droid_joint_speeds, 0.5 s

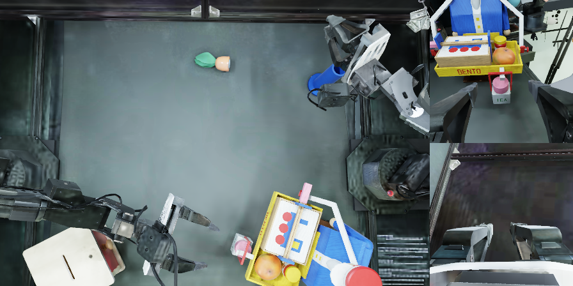R joints -42 -35 55 69 -15 -155, 281 -241 262, 80 53 -26, 21 15 97, 22. L joints -14 1 41 12 -30 -9, -141 -6 182, -34 -91 -24, -94 35 1, 64. Camera -7 3 835, 11 -4 -99, -1 -100 4

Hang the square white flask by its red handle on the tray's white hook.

done
